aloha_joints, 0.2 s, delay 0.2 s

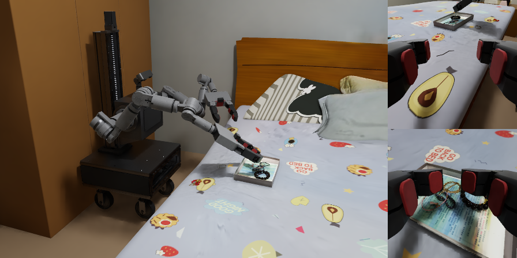R joints -127 -96 96 -62 32 -27 144, 923 -264 635, 77 34 -54, 40 -92 -1, 13. L joints -156 -105 57 -120 -41 140 28, 619 211 665, 52 -77 -37, -83 -55 -4, 106. Torso joints 14. Base. Camera 1164 -1922 1391, -32 88 -34, 94 35 0
[-2.727, -1.825, 0.997, -2.095, -0.711, 2.447, 0.480, 1.00, -2.219, -1.680, 1.677, -1.088, 0.561, -0.470, 2.506, 0.12, 0.014, 0.000, 0.000, 0.000]

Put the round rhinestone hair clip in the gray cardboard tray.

[-2.727, -1.825, 0.997, -2.095, -0.711, 2.447, 0.480, 1.00, -2.262, -1.680, 1.710, -1.123, 0.573, -0.388, 2.467, 0.04, 0.014, 0.000, 0.000, 0.000]
